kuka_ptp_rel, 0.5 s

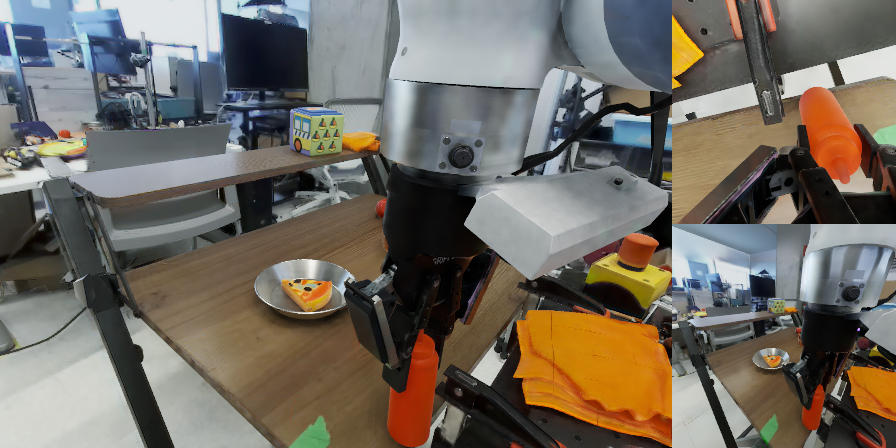R joints 29 11 -2 -153 -3 164 40, 371 189 72, 0 0 -100, 20 98 0, 37. Camera 262 423 293, 61 -70 -38, -74 -67 6

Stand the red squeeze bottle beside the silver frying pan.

PTP_REL {A1 0.05, A2 -0.05, A3 0.01, A4 -0.09, A5 -0.10, A6 0.10, A7 0.11}
GRIP(0.1)
